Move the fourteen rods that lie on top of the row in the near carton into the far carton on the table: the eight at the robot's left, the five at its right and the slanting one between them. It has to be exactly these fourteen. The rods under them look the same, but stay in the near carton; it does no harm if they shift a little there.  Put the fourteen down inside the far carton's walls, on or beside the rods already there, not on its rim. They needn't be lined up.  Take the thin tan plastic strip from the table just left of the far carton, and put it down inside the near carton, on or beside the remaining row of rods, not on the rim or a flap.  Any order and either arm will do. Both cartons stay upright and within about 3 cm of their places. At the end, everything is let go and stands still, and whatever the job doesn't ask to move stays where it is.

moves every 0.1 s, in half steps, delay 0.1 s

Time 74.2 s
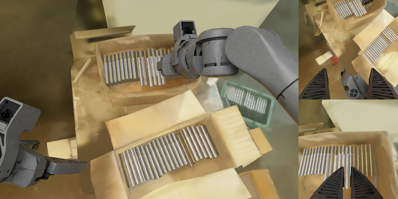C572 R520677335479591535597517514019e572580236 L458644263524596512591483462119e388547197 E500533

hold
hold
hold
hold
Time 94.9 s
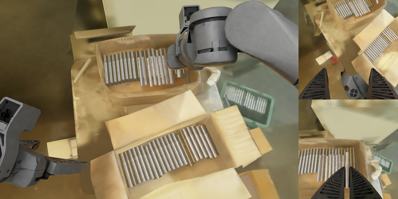C572 R530666336499593538600498508010e576568240 L458644263524596512591483462119e388547197 E500533

R496580498
R498552498
R498524500500500500514
R498508500500500500509
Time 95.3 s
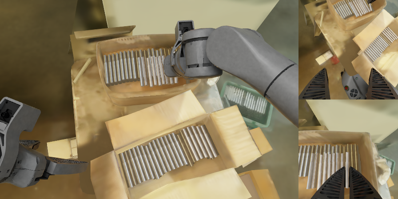C572 R530678335499593537600498508014e571574239 L458644263524596512591483462119e388547197 E500533

hold
hold
hold
hold
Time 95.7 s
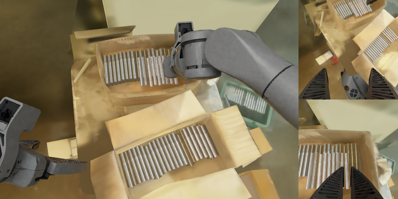C572 R530678335499593537600498508019e570574239 L458644263524596512591483462119e388547197 E500533

hold
R500486496498496500500 L514504501498496498460
R499472490498494502500 L528508503498492496460
R503436474496488504500 L562514506497484492460
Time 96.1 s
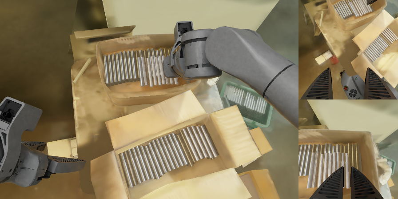C572 R529676335498593537599498511019e574572239 L460644264524596513592481465075e389548198 E500533

R504406462493484505500 L590522505495476489460e519496530
R535400447493478507500 L616526506493470487460e528498543
R567410430491474509500 L631512521495466485478
R602436424491474507500 L637522516493466485493
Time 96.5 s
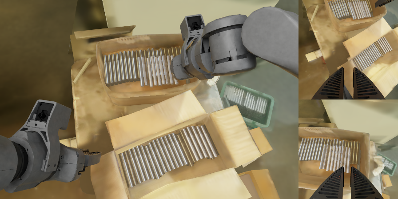C572 R534660323488595530596504527019e590564236 L481649266529594514595472486020e394550205 E500533

R618454424493476507500e617484438 L640532506491466485500
R621466418493478507540e608494431 L640534502492464483500e557530556
R626482408489478505540 L640530504492464483500e565532555
R624478412489478507535 L640526510493466485500
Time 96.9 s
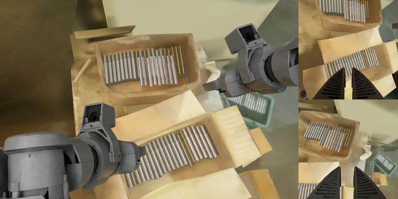C572 R557653307479595522589510544055e611559224 L508655269535592518592462512018e405557215 E500533

R621468416491478507517 L640534504491466485500
R608472423493482505508 L616554502491472487500
R596472431493484505500 L596568504493480491500e581536534
R567482451493490505500 L568580505496490496500e572522527
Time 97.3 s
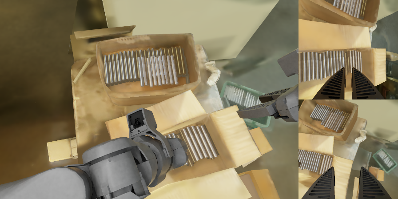C572 R579649292472595513581516557071e623557212 L531666270539590521584456533018e419566223 E500533

R541484472498494504500 L547574513
R517490490 L527556513
R504494498 L518542504
Re502486498 L510522499
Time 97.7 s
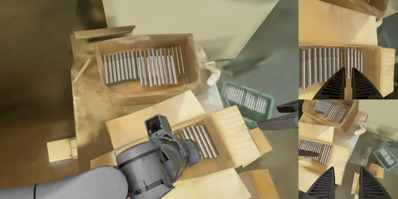C572 R584647288470595511579518559071e626556206 L538678272540589522583455534018e429570226 E500533

Re500486500 L502508498e508492505
R494480518 Le504488504
R495490508 L501494506
L502496502
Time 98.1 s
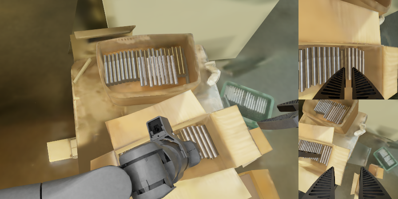C572 R584647288470595512579518559071e627555206 L538679272540589521583455533018e430570227 E500533

hold
hold
hold
hold
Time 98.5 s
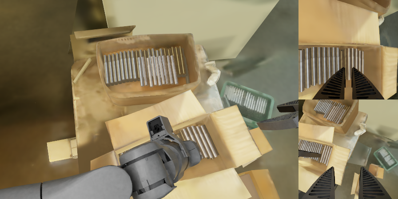C572 R584647288470595511579518559071e627555206 L538679272540589521583455533018e430569227 E500533

hold
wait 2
L501510506
L503518512
L505520511
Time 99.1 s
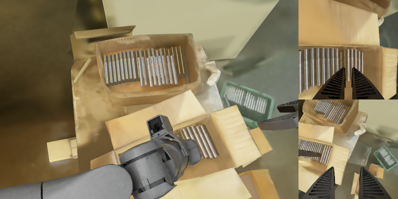C572 R584647288470595511579518559071e627555206 L539680274540589522583455534018e431570227 E500533

L505520509498500500500
L503518506
L504514502e514494505
L504512498e514492505
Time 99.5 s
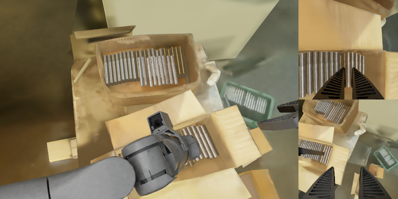C572 R584647288470595511579518559071e627555206 L539684274540589521583455534018e433570227 E500533

L503502506
L501502506502498500495
L499502506502498500495
L499502506502500500492
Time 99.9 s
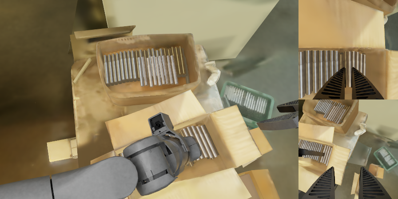C572 R584647288470595511579518559071e627555206 L540684275540589521582455535014e435569228 E500533

L500502504502500500493
L500502502502500502494
L498504502500500502495
L498504502500500500495
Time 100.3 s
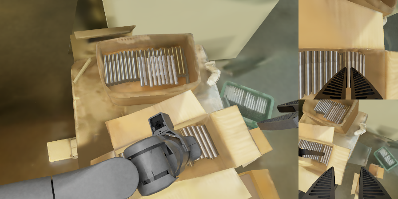C572 R584647288470595511579518559071e627555206 L540683275539589522582455535010e435569228 E500533

L498502500500500500495
L498502500500500500505
hold
hold
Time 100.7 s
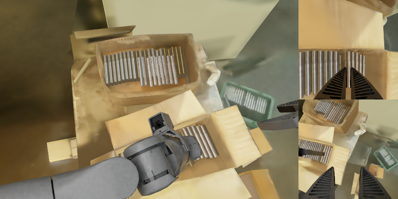C572 R584647288470595511579518559071e627555206 L540683275539589522582455535010e435569228 E500533

hold
L496488496
L495474491
L492438483
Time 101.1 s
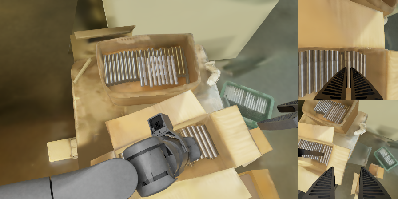C572 R584647288470595511579518559071e627555206 L539682274539590521583456535010e432568227 E500533

L484410474
L476392479508504505500
L471386485513508511500
L456406534517510516500
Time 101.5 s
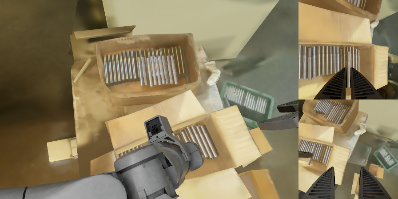C572 R584647288470595511579518559071e627555206 L535663268536590523585458531010e426559227 E500533

L440430580518512516500
L430462612518512516500e498428502
L429486626517512516500e512440505
L433488630515512516500
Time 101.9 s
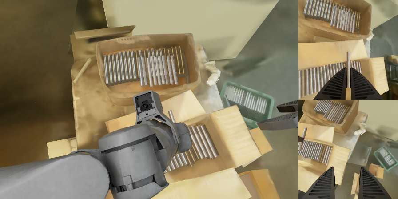C572 R584647288470595511579518559071e627555206 L521656287528591531592465519010e425548228 E500533

L433492628515512516500
L433496624517512516500
L433496622517512514500
L436500620515512514500
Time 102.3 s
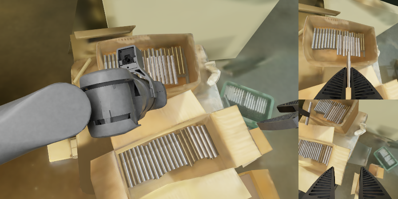C572 R584647288470595511579518559071e627555206 L507656313521590538596474508010e432543230 E500533

L436504620515510516500
L459536588509508513500
L482566558505506507500
L502590524
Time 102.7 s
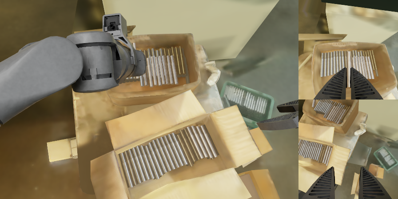C572 R584647288470595511579518559071e627555206 L497662333516588545598481501010e442546232 E500533

L512596505
L515576495
L511552493
L507526495498500502514
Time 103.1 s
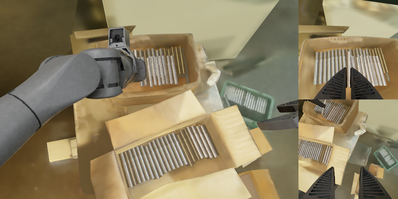C572 R584647288470595511579518559071e627555206 L498676334516588545598481501010e452555232 E500533

L504510496498500502508
L504502496e492508499
L502502496e486506501
L495512489
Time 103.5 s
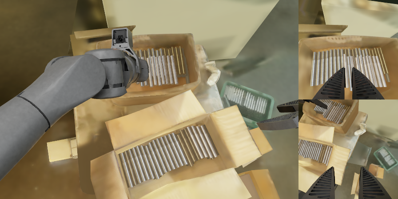C572 R584647288470595511579518559071e627555206 L499677334516588544598482501018e454557232 E500533

L499506494
L504496502
L502498502
hold
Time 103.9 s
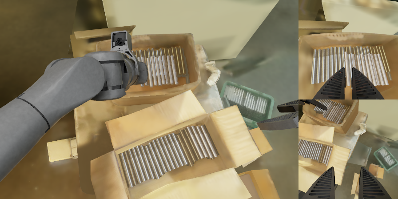C572 R584647288470595511579518559071e627555206 L499677333516588544598482501018e453557232 E500533

hold
hold
hold
hold
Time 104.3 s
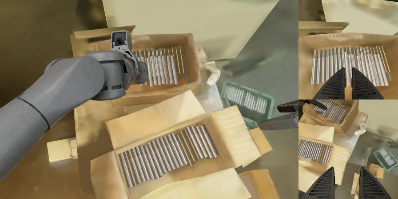C572 R584647288470595511579518559071e627555206 L499678333516588544598482501018e451557232 E500533

L499488494498500498500
L497474488498498496500
L495440471493494491500
L494414461489490487500
L517422433487488485500
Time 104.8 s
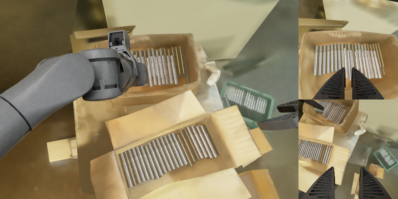C572 R584647288470595511579518559071e627555206 L499668326519590539597477505018e441554231 E500533

L541442408488486483500e407494481
L561472392486486482500e430512481
L568498384484486482500
L578504383484488482500
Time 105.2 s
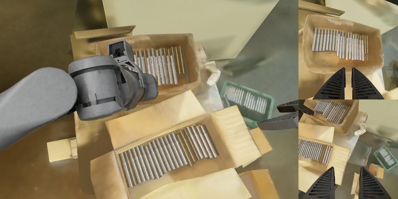C572 R584647288470595511579518559071e627555206 L511660305527591532593467517018e427553228 E500533

L580504385484488482500
L580506383483488484500
L580506383483488484500e498516498
L577524399485490484500e514520503
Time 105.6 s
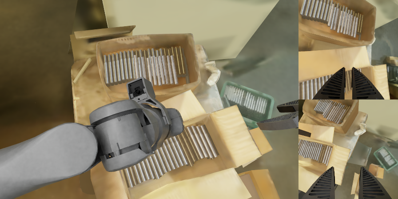C572 R584647288470595511579518559071e627555206 L527661282535590524587459528018e425558227 E500533

L574538423489490487500
L559564458493494493500
L544586484
L526568505
